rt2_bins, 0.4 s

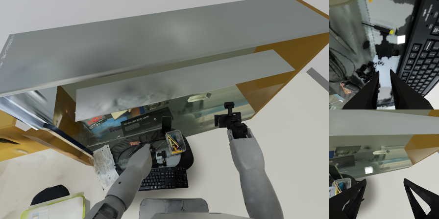R 586 -278 346, 77 -6 -63, 3 -99 14, 89. L 409 156 45, 2 0 -100, -98 -18 -2, 26. Base. Camera 161 61 1088, 53 0 -85, 0 -100 -1

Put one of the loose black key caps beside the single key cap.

0 128 128 128 128 128 128 2 136 163 134 128 129 143 182 128 128 128
